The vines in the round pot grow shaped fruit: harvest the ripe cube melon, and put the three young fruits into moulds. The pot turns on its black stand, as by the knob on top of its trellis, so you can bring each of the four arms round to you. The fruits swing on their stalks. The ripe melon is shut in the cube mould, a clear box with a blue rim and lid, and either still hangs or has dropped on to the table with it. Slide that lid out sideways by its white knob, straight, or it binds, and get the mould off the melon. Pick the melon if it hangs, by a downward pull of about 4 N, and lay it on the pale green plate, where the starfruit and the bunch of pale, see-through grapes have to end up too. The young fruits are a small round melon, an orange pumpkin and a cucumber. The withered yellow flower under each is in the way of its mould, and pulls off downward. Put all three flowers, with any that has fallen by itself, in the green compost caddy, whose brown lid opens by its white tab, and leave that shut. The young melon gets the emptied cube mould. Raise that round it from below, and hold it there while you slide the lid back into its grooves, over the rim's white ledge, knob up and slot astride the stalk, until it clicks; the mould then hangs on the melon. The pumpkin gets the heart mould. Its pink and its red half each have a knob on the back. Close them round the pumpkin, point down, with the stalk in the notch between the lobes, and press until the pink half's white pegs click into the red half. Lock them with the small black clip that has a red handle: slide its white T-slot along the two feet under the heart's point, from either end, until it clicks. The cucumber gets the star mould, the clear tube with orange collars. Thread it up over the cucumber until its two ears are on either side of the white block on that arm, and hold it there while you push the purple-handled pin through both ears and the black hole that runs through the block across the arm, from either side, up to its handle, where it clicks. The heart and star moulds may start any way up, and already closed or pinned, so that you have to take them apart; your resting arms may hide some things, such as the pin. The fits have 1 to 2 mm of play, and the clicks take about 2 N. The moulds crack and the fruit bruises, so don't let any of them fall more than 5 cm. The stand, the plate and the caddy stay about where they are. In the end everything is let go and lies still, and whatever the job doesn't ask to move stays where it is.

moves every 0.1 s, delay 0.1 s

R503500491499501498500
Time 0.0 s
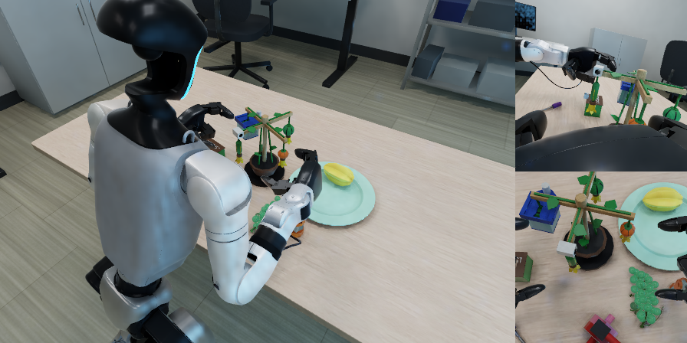C543 R513630396432501573572481567095e490634322 L473631432591505459541472587095e411633387

R506500483498503496500
R507497473496504494500
R506493470496503493500
R501492470494502495500
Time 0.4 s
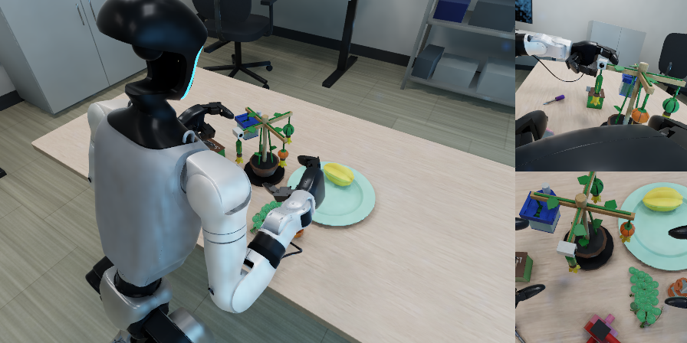C543 R514631390434507575573481566095e488632317 L473631432591505459541472587095e411633387

R496492472493501498500
R489497472490501503500
R485503471487502507500
R482509470486502510500
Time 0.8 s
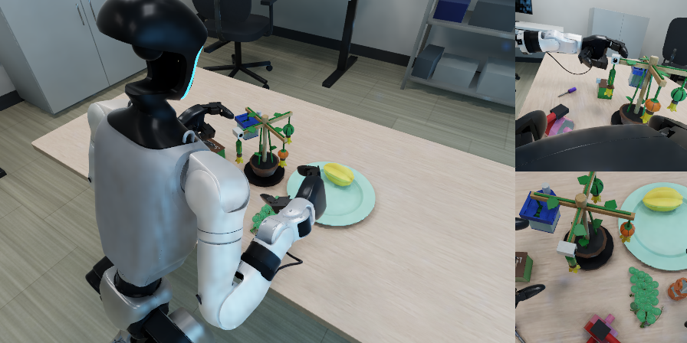C543 R512630380435515575574488566095e485628309 L473631432591505459541472587095e411633387

R480513469485502511500
R486510478490501508500
R485509478491501508500
R483511474490502508500
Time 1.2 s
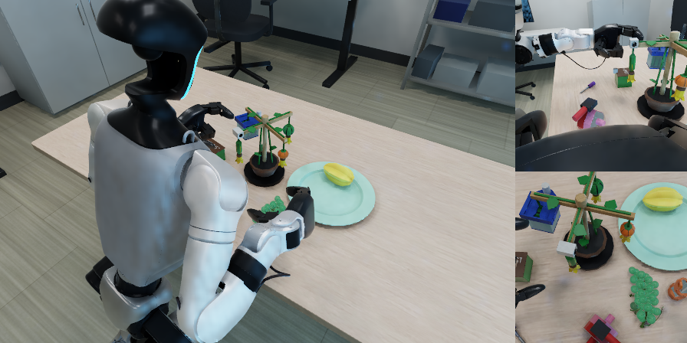C543 R505634371434519573575507566095e478622302 L473631432591505459541472587095e411633387

R483511473490502508500
R483508473491501506500e481471483
R482507470491500506500e481467484
R481507470491500506500
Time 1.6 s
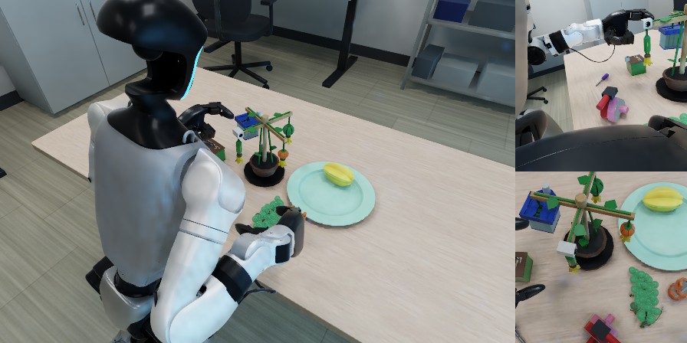C543 R499638361434522572575523562095e471614297 L473631432591505459541472587095e411633387

R483506470490501504500
R482507467488501504500
R483507467488500504500
R483506466488499504500
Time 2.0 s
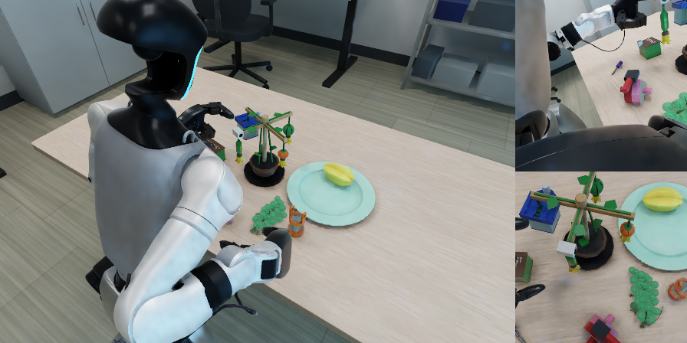C543 R492640350433525569573535558095e464601294 L473631432591505459541472587095e411633387

R482506464486499504500
R482505466486499504500
R481504466486499504500e492467502
R482504467486499505500e495469503
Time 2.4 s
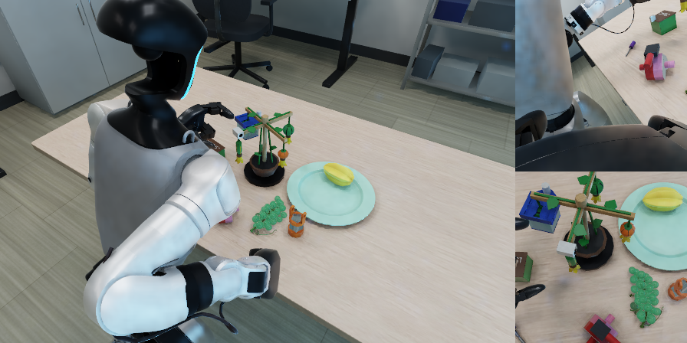C543 R485642339430531564570547553095e459591294 L473631432591505459541472587095e411633387

R482504468486499505500
R489503480491499503500
R490503482492500503500
R490502483493500503500
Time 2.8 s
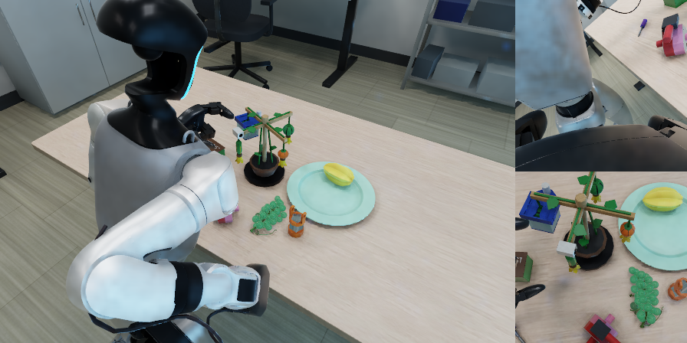C543 R480643332427535559567556549095e457583295 L473631432591505459541472587095e411633387

R488502481492501504500
R490502483493501504500
R491502485493501503500
R492502487494501503500
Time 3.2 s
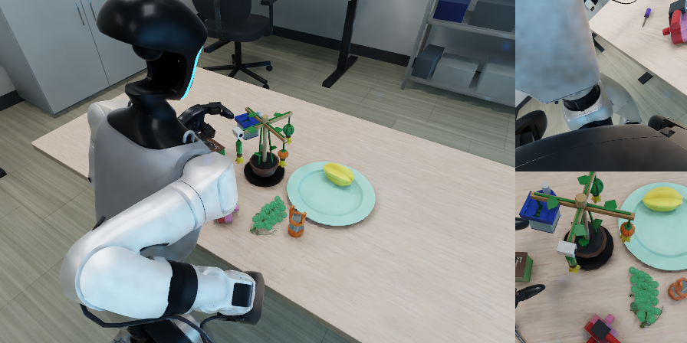C543 R478643328426537557565561546095e456581295 L473631432591505459541472587095e411633387

R492501487494501503500
R493501487494501503500
R492501486494501503500
R494501489495501502500
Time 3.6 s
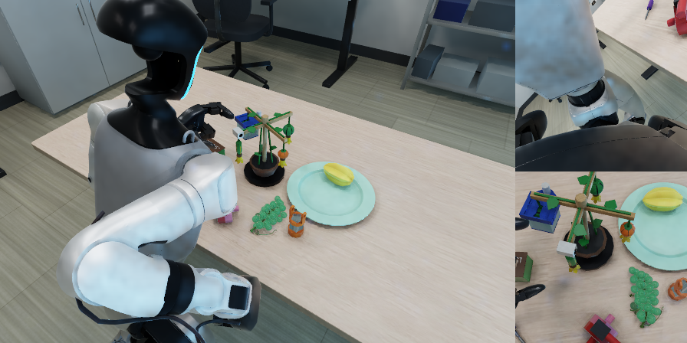C543 R476644325425537555564563544095e456579296 L473631432591505459541472587095e411633387

R496500491496501502500
R497500493497501502500
R497500493497501502500
R497500493497501501500
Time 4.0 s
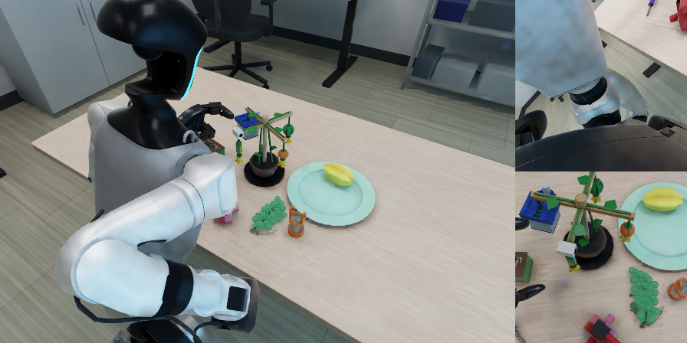C543 R475644324425538554563564543095e456579296 L473631432591505459541472587095e411633387

R498500494497501501500
R498500494497501501500
R498500494497501501500
R498500494497501501500
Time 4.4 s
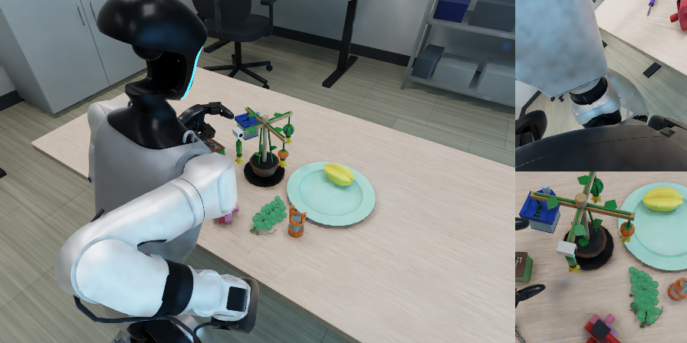C543 R475644324425537554563564543095e456579296 L473631432591505459541472587095e411633387

R498500494497501501500
R498500494497501501500
R498500494497501501500
R497500494497501502500
R498500495497501501500
R499500496
R499500496
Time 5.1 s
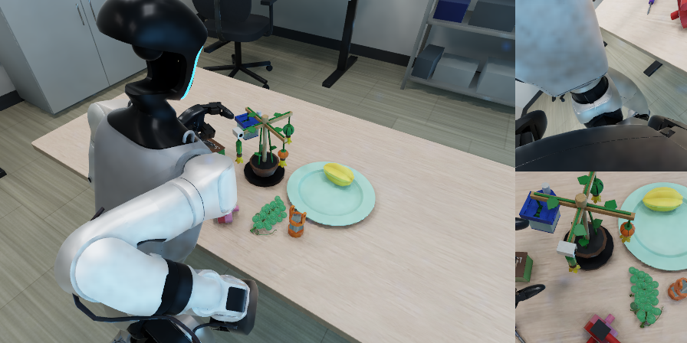C543 R475644324425538554563566542095e456578296 L473631432591505459541472587095e411633387

R500500497
R500500498
R500500498
R500500498
R500500498
R500500498
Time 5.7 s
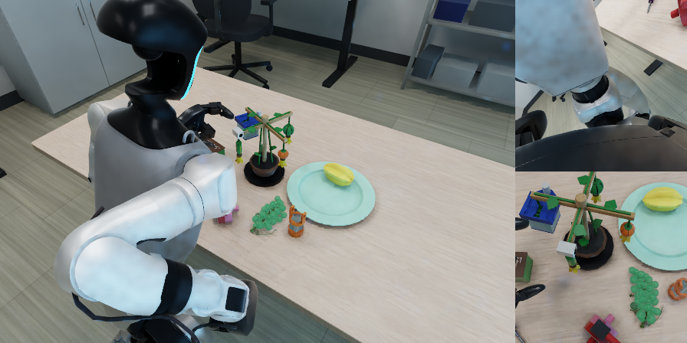C543 R475644323425538554563566541095e456578296 L473631432591505459541472587095e411633387

R500500498
R500500498
hold
R497502497500500501500e504498498
R491506493498500504500e514493494
R481511486495500508500e527487489
R472513478492501511500e537483488
R466511470489502512500e540483490
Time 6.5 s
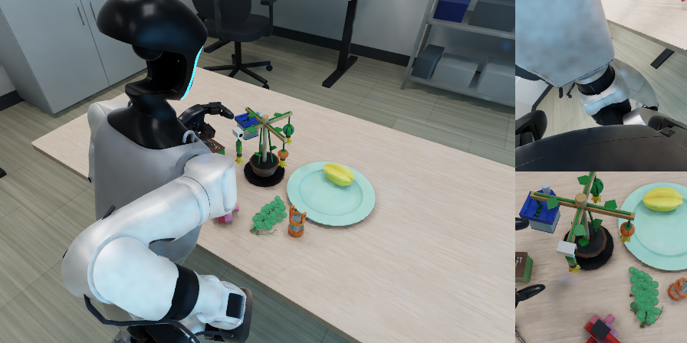C543 R471646319421537550558571539095e462575294 L473631432591505459541472587095e411633387

R467506468487501510500e537486494
R474502475490501507500e525491497
R485500488495501504500e512496499
R492500497498502502500
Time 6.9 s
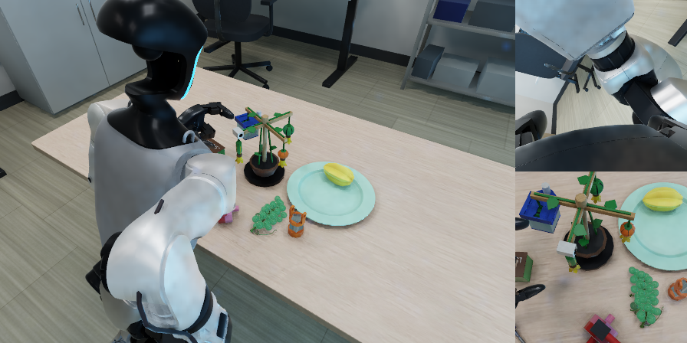C543 R462648309417535543550581530095e474570292 L473631432591505459541472587095e411633387

R495499500
R496499500
R496499501
R497500501
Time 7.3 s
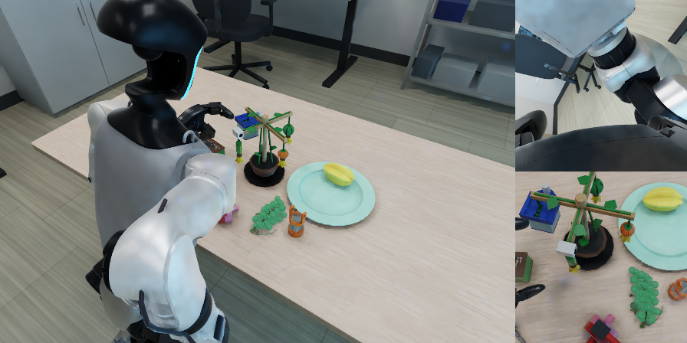C543 R462648308417536544550582528095e474570292 L473631432591505459541472587095e411633387

R497500501
R496499501
R497499501
R497500501
R497500501
R496499501
R497499501
R497500501
R497500501
R496500501
R497500501
R497499501
R497500501
R497500501
R497500501
R497500501
R497500501
R497500501
R497500501
R497500501
R498500501
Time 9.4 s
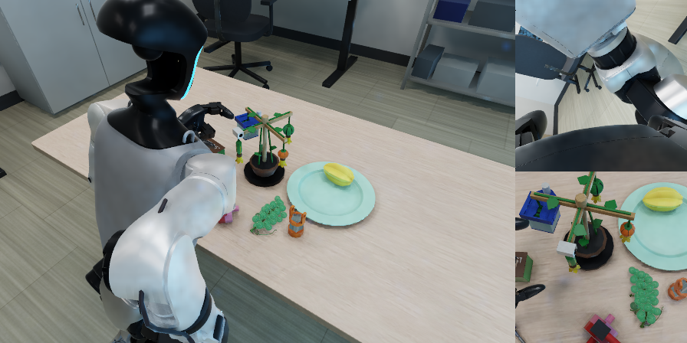C543 R461648308417535544550582528095e474570292 L473631432591505459541472587095e411633387

R499500500
hold
hold
L496504502500496502500
L493508503501492505500
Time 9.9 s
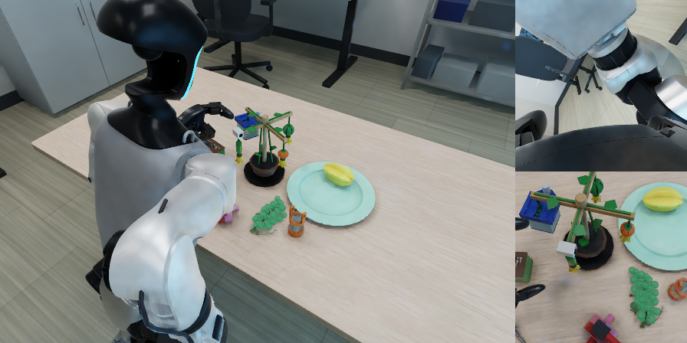C543 R461648309417535544550582528095e474570292 L473632433591505459541472587095e411633387

L487513505502486508492
L483515506504483510492
L480516506505482511490
L479515505505482511493
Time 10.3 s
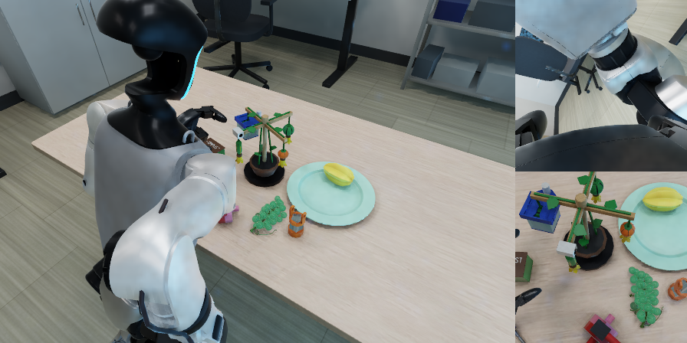C543 R461648309417535544549582528095e474570292 L469636434596514474529474592090e409632382

L478514506506482511490
L478515506507482511493
L479516508508482512490
L480518509508483512493
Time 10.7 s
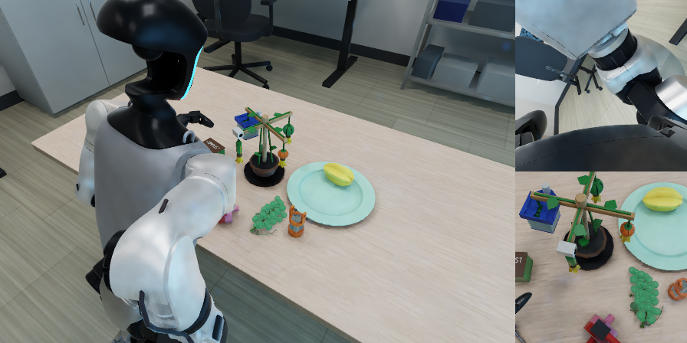C543 R461648309417535544549582528095e474570292 L461641436596527497512470595080e408631376

L480521510509484513491
L481524510510484513493
L483525511511486513493
L484526511512487514495
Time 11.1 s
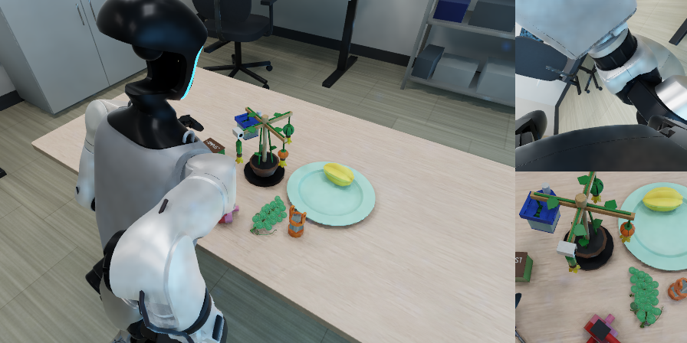C543 R461648309417535544549582528095e474570292 L455648440590539520497460592071e410631374

L487523511514489514500
L488523510514490514500
L490520508515492514500
L490518507516493514500
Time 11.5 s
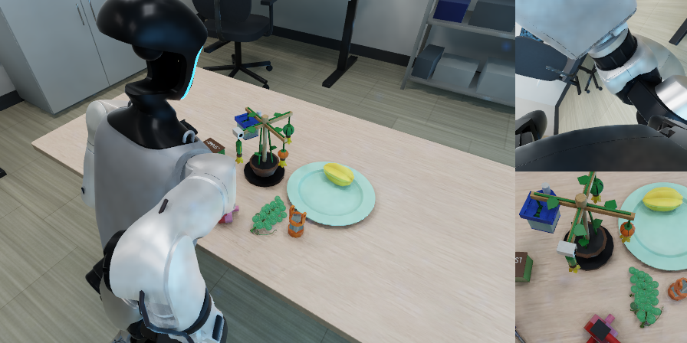C543 R461648309417535544549582528095e474570292 L450655444579547539492445583068e412633375

L499512509512495511500
L507507512508498508500
L511503513504499504500
L511503512501500503500
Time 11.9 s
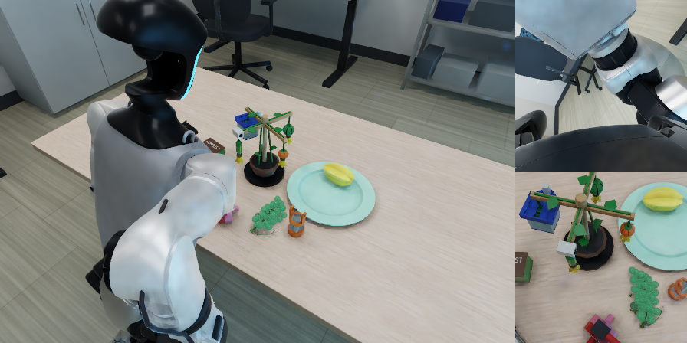C543 R461648309417535544549582528095e474570292 L451658448572549550493433574068e415634379

L507497508
L504492505
L503485503
L503482502
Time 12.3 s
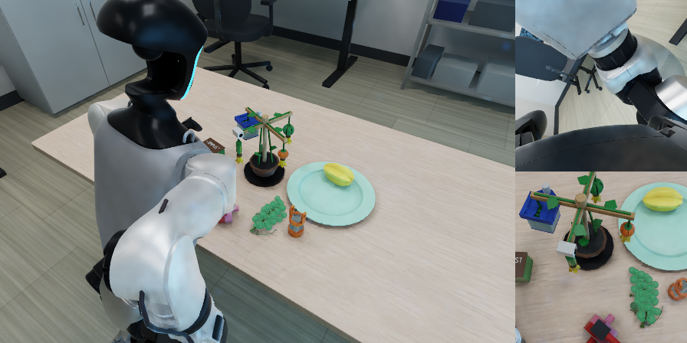C543 R461648309417535544549582528095e474570292 L453657451571550550494433574068e417635382

L503481503
L505482503
L506483505
L508482506
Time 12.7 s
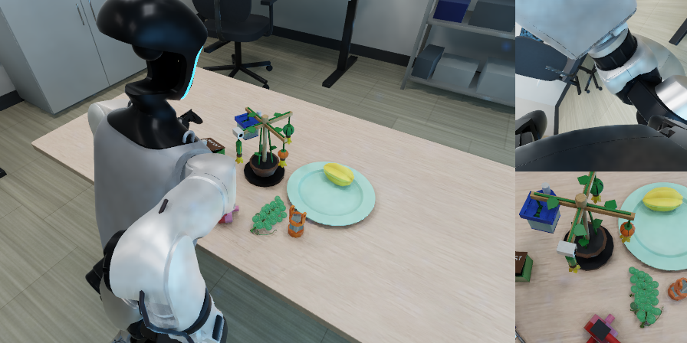C543 R461648309417535544549582528095e474570292 L454651453571550550494433574068e417635382

L510483508
L510485509
L511487510
L511489511
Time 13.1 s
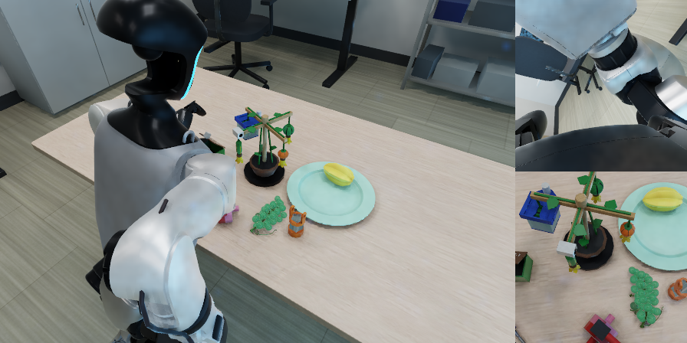C543 R461648309417535544549582528095e474570292 L457645456571550550494433574068e419636384

L508493507
L507495507
L507498507
L509497508
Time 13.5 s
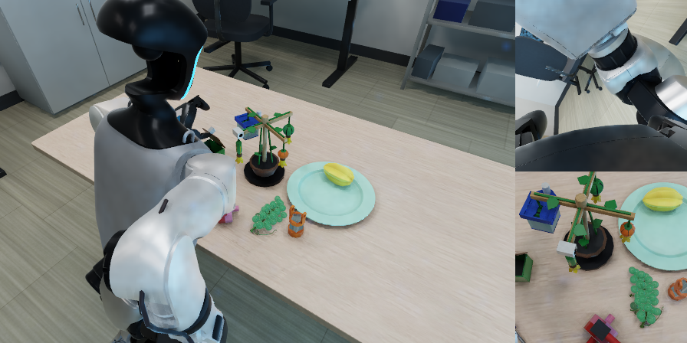C543 R461648309417535544549582528095e474570292 L460643459571549550494433574068e422636387

L506499505
L505499504
L506499505
L507499506
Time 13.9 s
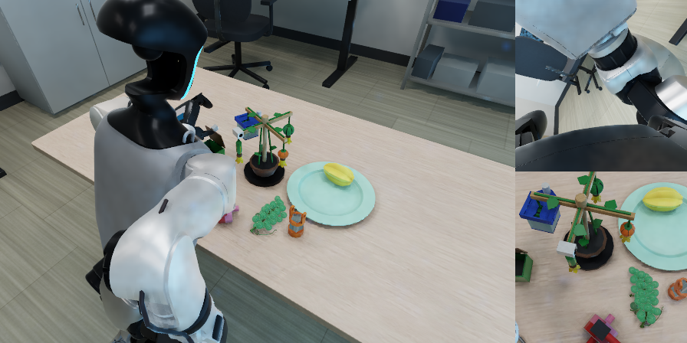C543 R461648309417535544549582528095e474570292 L462642461571550550494433574068e423636389

L507499506
L506499505
L504499504
L502499502
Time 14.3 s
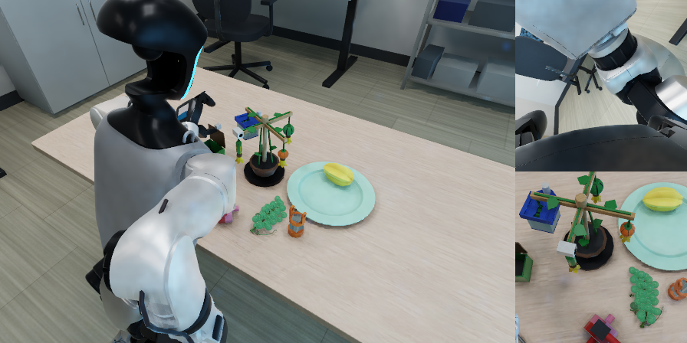C543 R461648309417535544549582528095e474570292 L464642463571550550494434575068e425636391

L502499501
L502498500
L502498500
L502498500
L502498500
L502498500
L502498501
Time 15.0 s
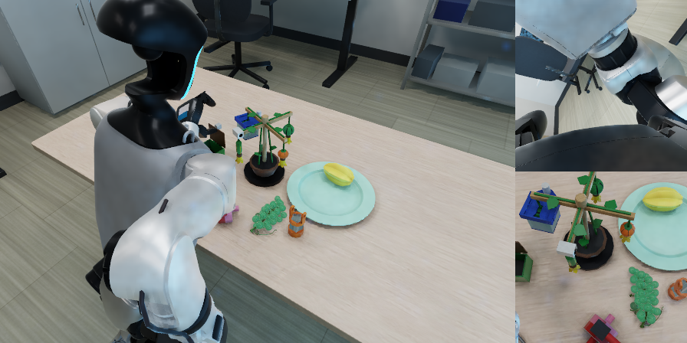C543 R461648309417535544549582528095e474570292 L464642463570550550494434575068e425636392

L501498501
L501498501
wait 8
Le489497509
hold
L501502498
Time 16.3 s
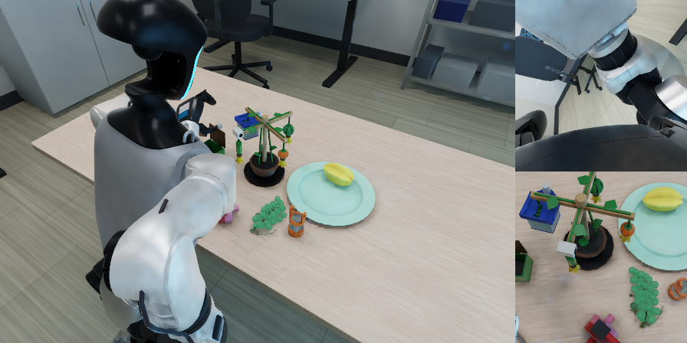C543 R461648309417535544549582528095e474570292 L464641464570550551496432573068e424636393

L501503497
L499501499
L498501499
L498501499
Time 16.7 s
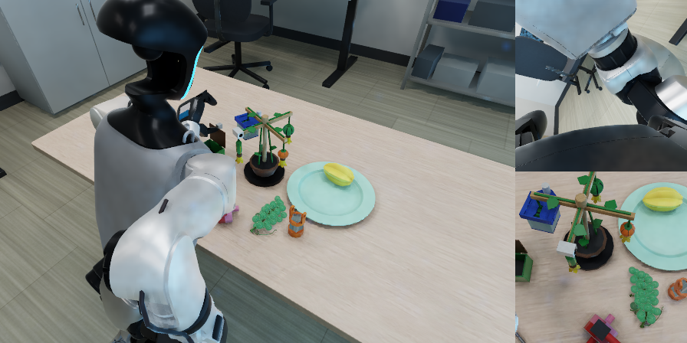C543 R461648309417535544549582528095e474570292 L465641463570551550496433574068e423635394

L498501499
hold
hold
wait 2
L495496497
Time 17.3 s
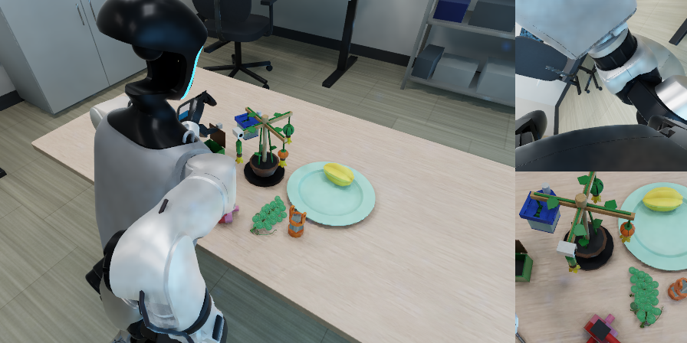C543 R461648309417535544549582528095e474570292 L464642463570550550496433574068e422635394

L492493494
L491487488497501499500
L492481484495503499500
L500481482490506497494
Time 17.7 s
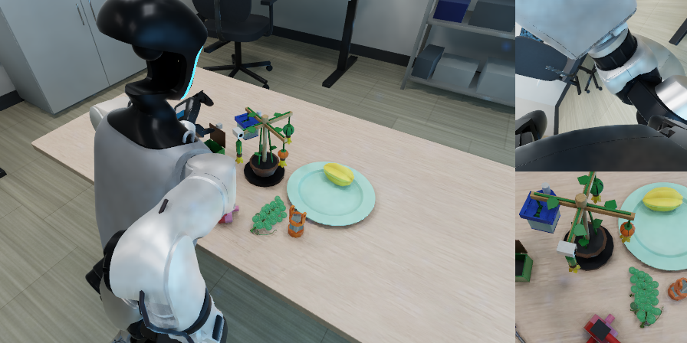C543 R461648309417535544549582528095e474570292 L462639460571551548495435576068e420635392

L508484483487509496494
L512494483485511496492
L513502482485511497494
L515508480485512497492
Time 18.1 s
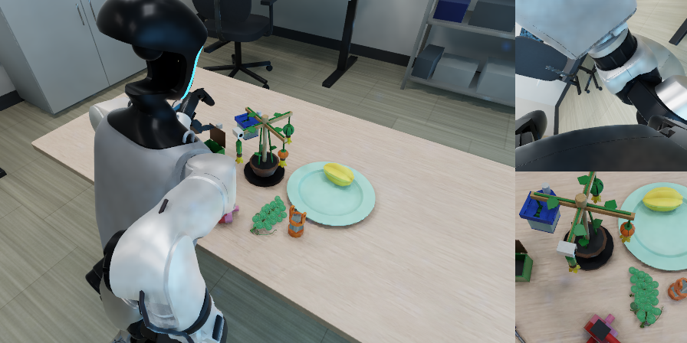C543 R461648309417535544549582528095e474570292 L464635454578553533501447585062e418635391

L514511479484512497494
L514513478484513496493
L513513477484513496495
L513514476485513496493
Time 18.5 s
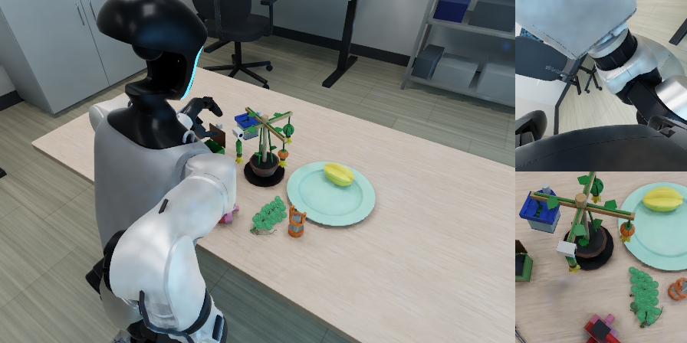C543 R461648309417535544549582528095e474570292 L469638447584554511511463592054e417635390

L514513475485514496494
L513512474485514495494
L513511473485513495500
L508507481490509497500
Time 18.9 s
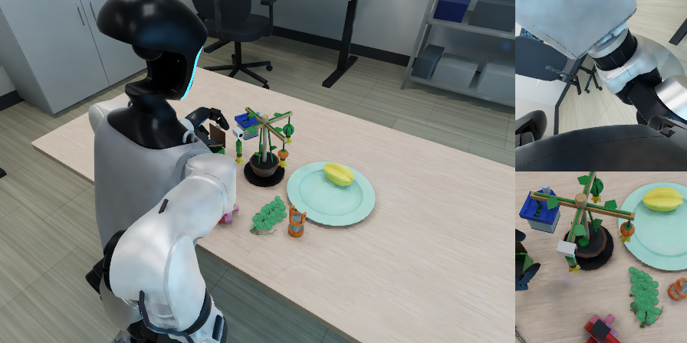C543 R461648309417535544549582528095e474570292 L473643439586549489524479595048e416635389

L508505482491508497500
L507504483491508497500
L507505482490508496500
L505503487493506497500
